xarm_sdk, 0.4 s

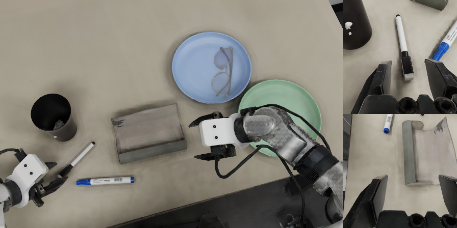R 306 -85 106, 14 73 -67, 98 1 21, 57. L 306 216 36, 39 -66 -64, -85 -52 1, 37. Camera 68 7 942, 34 -6 -94, -16 -99 0
right.set_servo_cartesian([306.3, -85.1, 105.8, 162.3, -45.5, 103.6])
right.set_gripper_position(562)
left.set_servo_cartesian([305.9, 215.9, 36.1, 178.9, -49.8, -57.6])
left.set_gripper_position(363)

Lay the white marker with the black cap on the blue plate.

right.set_servo_cartesian([308.2, -85.3, 106.7, 162.1, -45.8, 103.5])
right.set_gripper_position(560)
left.set_servo_cartesian([310.1, 209.6, 17.0, 179.6, -49.5, -58.2])
left.set_gripper_position(369)
